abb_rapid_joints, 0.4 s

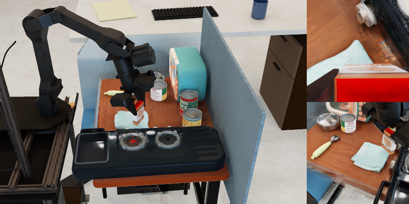R joints -13 90 63 -46 7 18, 323 -94 93, 27 -18 -95, -53 -85 1, 44. Camera 304 -1073 820, 6 81 -58, 100 -7 0
MoveAbsJ [-12.9,89.7,63.4,-46.1,6.6,18.2], vmax, fine, tool0;
g_MoveTo 44.1;

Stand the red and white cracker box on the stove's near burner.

MoveAbsJ [-28.2,89.2,74.3,-56.8,-3.6,-12.0], vmax, fine, tool0;
g_MoveTo 33.6;
